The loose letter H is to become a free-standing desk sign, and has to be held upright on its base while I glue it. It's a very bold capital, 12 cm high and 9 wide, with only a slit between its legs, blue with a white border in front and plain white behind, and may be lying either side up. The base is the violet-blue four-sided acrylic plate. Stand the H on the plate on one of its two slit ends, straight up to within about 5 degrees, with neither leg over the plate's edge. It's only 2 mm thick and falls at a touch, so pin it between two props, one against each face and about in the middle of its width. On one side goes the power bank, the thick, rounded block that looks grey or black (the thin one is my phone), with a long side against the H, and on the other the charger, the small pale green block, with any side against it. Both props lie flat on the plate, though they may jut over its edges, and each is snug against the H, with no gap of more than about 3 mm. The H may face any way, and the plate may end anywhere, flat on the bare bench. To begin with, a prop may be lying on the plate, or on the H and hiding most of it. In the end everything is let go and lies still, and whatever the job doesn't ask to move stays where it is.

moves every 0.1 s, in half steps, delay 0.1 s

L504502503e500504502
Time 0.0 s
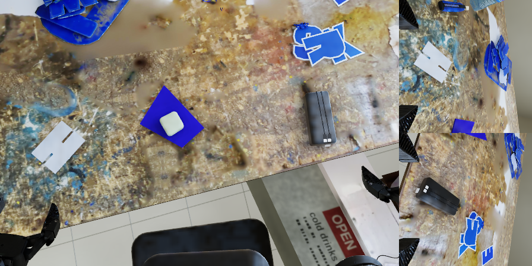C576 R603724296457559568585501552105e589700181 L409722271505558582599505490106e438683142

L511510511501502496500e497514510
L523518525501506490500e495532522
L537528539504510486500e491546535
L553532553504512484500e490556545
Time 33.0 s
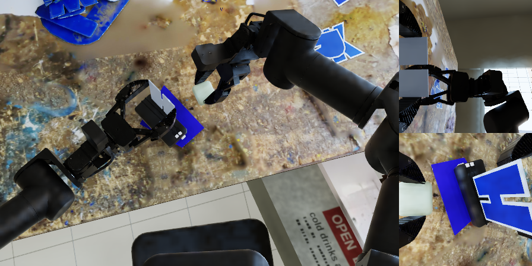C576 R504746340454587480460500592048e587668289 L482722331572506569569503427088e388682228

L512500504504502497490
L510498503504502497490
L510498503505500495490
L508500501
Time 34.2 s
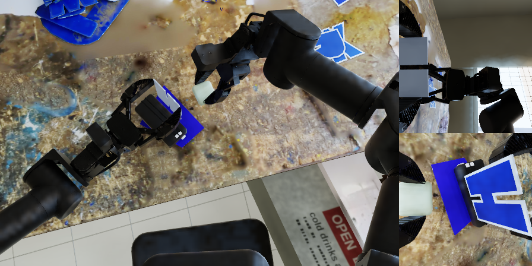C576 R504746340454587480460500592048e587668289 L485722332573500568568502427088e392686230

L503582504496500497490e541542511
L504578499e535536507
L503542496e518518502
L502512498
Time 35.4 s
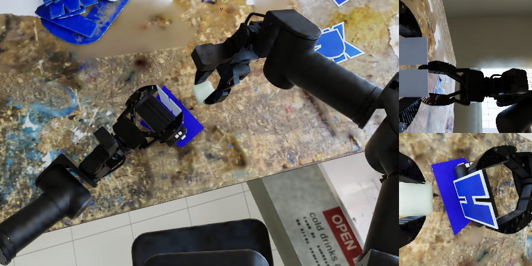C576 R504746340454587480460500592048e587668289 L485735333573500569569501427088e399693232

L500510498
L500510498
L500510498
L500512498
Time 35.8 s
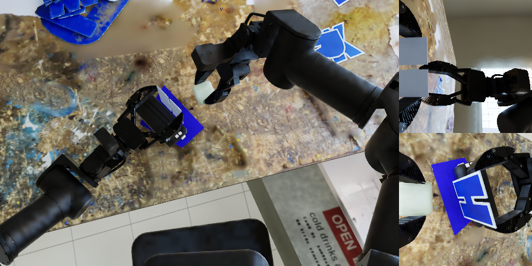C576 R504746340454587480460500592048e587668289 L486736333573499569569501427088e399694232

L500500500
L500500500500500500490
hold
hold
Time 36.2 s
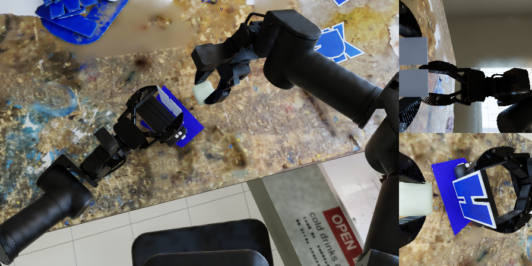C576 R504746340454587480460500592048e587668289 L486736333573499569569501427088e400694232

L497500496
L493500493
L491500491
L491500491
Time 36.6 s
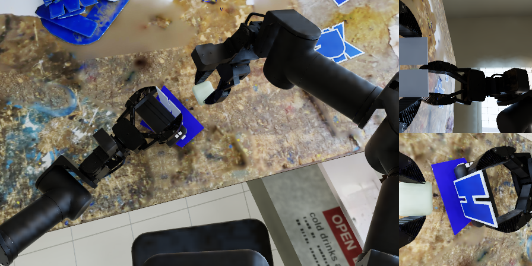C576 R504746340454587480460500592048e587668289 L485736332573499569569501427088e399694231

L493500493
L493502495
L495502493
L495502495
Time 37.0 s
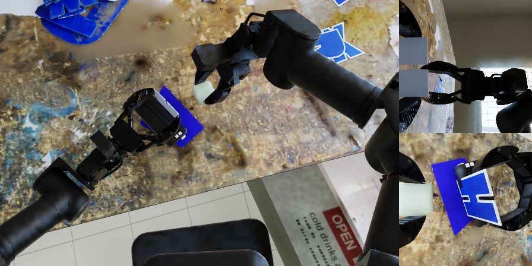C576 R504746340454587480460500592048e587668289 L484736331573499569569501427088e398694231

L497504496
L498504498
L498504498
L498504498
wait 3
R494504499500498500490e494502501
R478510499500492502490e475506507
R458520494500482502490e448512513
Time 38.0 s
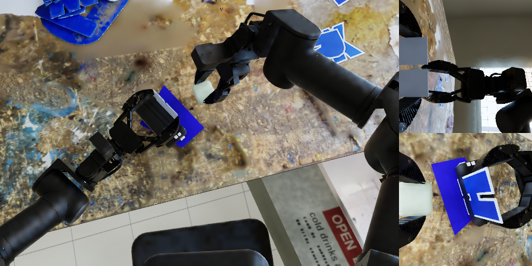C576 R503747340454586479459500591048e585668290 L483736330573499568569501427088e398694230

R449530489500474502490e425516514
R446532485500470500490e414516513
R450534481498470498490e408514508
R455528478500472498490e413512505
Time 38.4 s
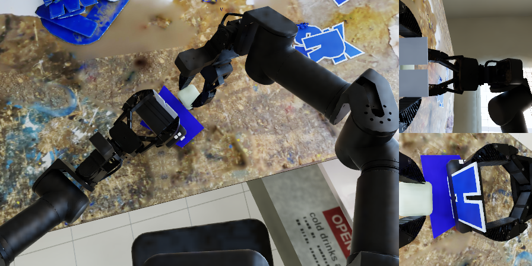C576 R493751337458586471442499582048e572671292 L483736330573499568569501427088e398694230

R468524482501478496490e432508499
R482516485500486498490e456506498
R493508493500494498490e480504499
R500506498
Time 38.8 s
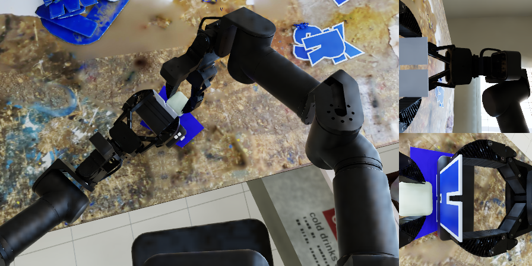C576 R487755334463586466432500573048e560672292 L483736330573499568569501427088e398694230

hold
hold
hold
hold
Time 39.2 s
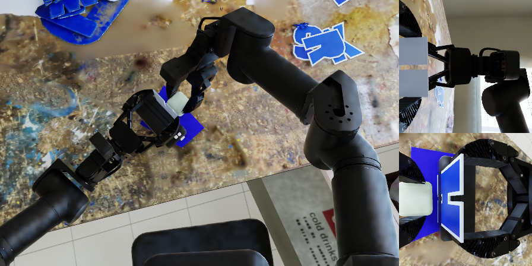C576 R487755334464587466432500573048e560672292 L483736330573499568569501427088e398694230

R496502497
R496504497
R497506496
R496506497
R494506497
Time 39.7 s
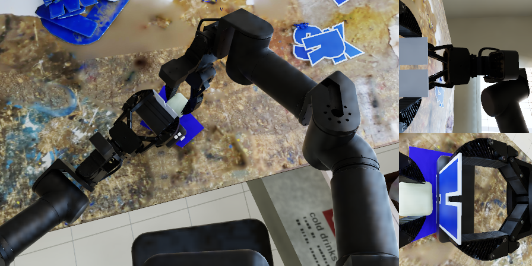C576 R487756334464587466432500573048e559673292 L483736330573499568569501427088e398694230

R494506497
R496506497
R496506499
R496504499
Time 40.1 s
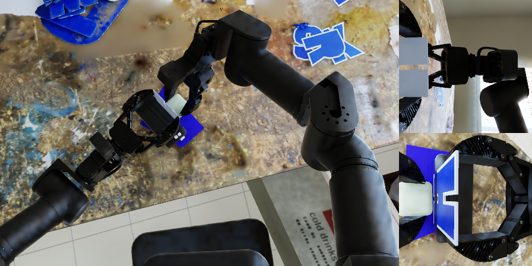C576 R486757333464587466431500573048e559673292 L483736330573499568569501427088e398694230

R496502497
R497502496
R497502496
R496502497
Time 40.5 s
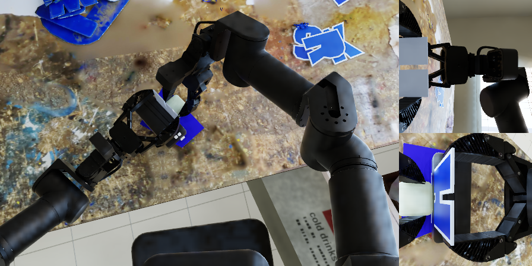C576 R485757333464587466431500573048e558673292 L483736330573499568569501427088e398694230

R497502496
R495502493
R493500493
R500500500
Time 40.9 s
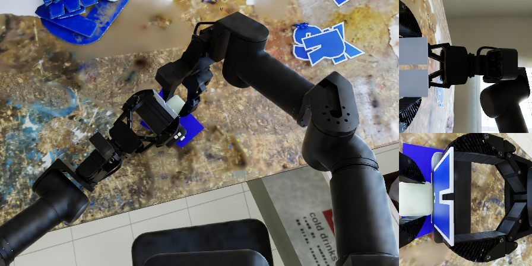C576 R485757333464587466432500573048e559673292 L483736330573499568569501427088e398694230

hold
hold
hold
R498502498
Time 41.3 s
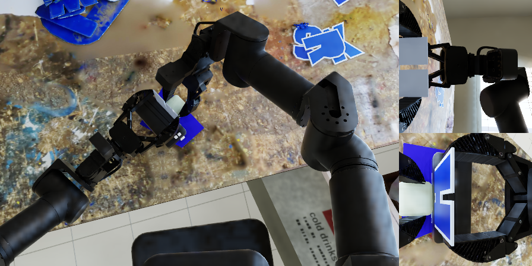C576 R485757333464587466432500573048e559673292 L483736330573499568569501427088e398694230

R498506498
R498506498
hold
hold
hold
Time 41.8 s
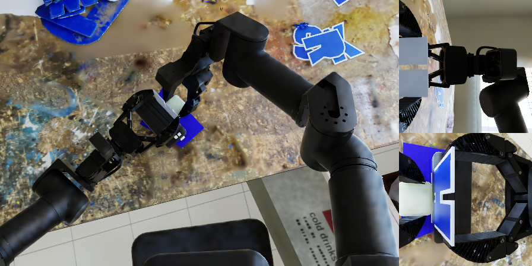C576 R485757333464587466432500573048e558673292 L483736330573499568569501427088e398694230

L500500502500500500514
R496502497 L500500502500500500514
R496502497500502500524 L498498500500500500516
R499502496500502500524 L501488496502500498510
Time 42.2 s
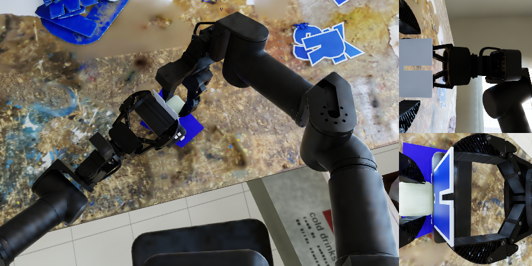C576 R485757333464587466432500573050e558673292 L483737330573500569569501427098e398693230

R504492501500500500528 L495480493502500498505
R511480511500500498516 L493472489
R521450523500500500519 L482452482
R532424534502502500513 L473434472
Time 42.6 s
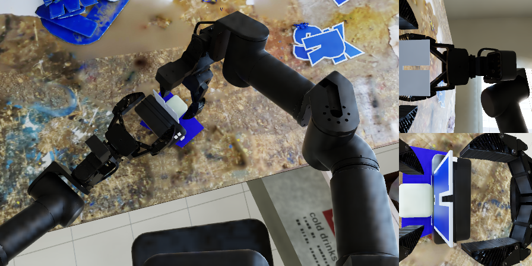C576 R486755333464587465431501573078e560672292 L480735328572500569569501428106e395691228

R539412543502502500509 L468426469
R535412541 L470426468
R519446527 L485450480
R506478513 L499476494
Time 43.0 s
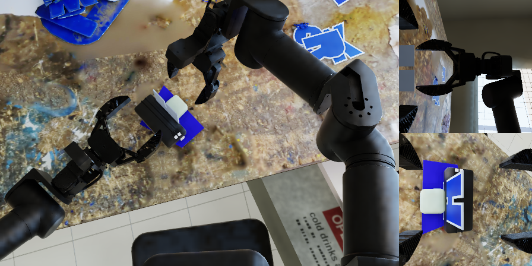C576 R492740339464587465431501573089e565666294 L474723322572500569569501428106e386682222

L506488501
L504490503
L504490503
L504490503
